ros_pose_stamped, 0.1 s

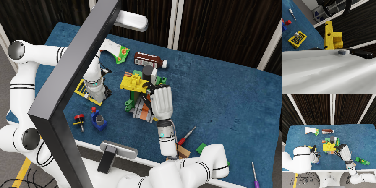R 372 -31 317, 33 92 -20, 47 2 88, 17, tips -14 81 137, -25 116 136, -27 81 80, -45 84 77, -63 89 72. L 370 117 343, 95 -5 -31, -28 32 -90, 35, tips 12 74 141, 25 127 140, 30 85 81, 49 88 78, 67 93 74. Camera -295 -242 1502, 47 16 -87, 31 -95 0
right_pose: {position: {x: 0.3725, y: -0.0311, z: 0.3169}, orientation: {x: -0.299, y: -0.714, z: -0.632, w: 0.035}}
right_gripper: {position: 0.0170}
right_thumb: {thumb_x: -0.0136, thumb_y: 0.0812, thumb_z: 0.1375}
right_index: {index_x: -0.0251, index_y: 0.1160, index_z: 0.1362}
right_middle: {middle_x: -0.0272, middle_y: 0.0806, middle_z: 0.0803}
right_ring: {ring_x: -0.0452, ring_y: 0.0841, ring_z: 0.0769}
right_little: {little_x: -0.0632, little_y: 0.0886, little_z: 0.0718}
left_pose: {position: {x: 0.3702, y: 0.1171, z: 0.3434}, orientation: {x: -0.457, y: 0.669, z: -0.358, w: 0.464}}
left_gripper: {position: 0.0350}
left_thumb: {thumb_x: 0.0122, thumb_y: 0.0744, thumb_z: 0.1408}
left_index: {index_x: 0.0247, index_y: 0.1268, index_z: 0.1396}
left_middle: {middle_x: 0.0304, middle_y: 0.0853, middle_z: 0.0811}
left_ring: {ring_x: 0.0488, ring_y: 0.0884, ring_z: 0.0785}
left_little: {little_x: 0.0665, little_y: 0.0932, little_z: 0.0740}

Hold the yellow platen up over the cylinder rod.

right_pose: {position: {x: 0.3727, y: -0.0313, z: 0.3170}, orientation: {x: -0.299, y: -0.714, z: -0.632, w: 0.035}}
right_gripper: {position: 0.0000}
right_index: {index_x: -0.0251, index_y: 0.1155, index_z: 0.1360}
right_little: {little_x: -0.0632, little_y: 0.0886, little_z: 0.0717}
left_pose: {position: {x: 0.3574, y: 0.0953, z: 0.3454}, orientation: {x: -0.478, y: 0.657, z: -0.375, w: 0.445}}
left_gripper: {position: 0.0335}
left_thumb: {thumb_x: 0.0122, thumb_y: 0.0743, thumb_z: 0.1409}
left_index: {index_x: 0.0248, index_y: 0.1269, index_z: 0.1396}
left_ring: {ring_x: 0.0488, ring_y: 0.0884, ring_z: 0.0784}
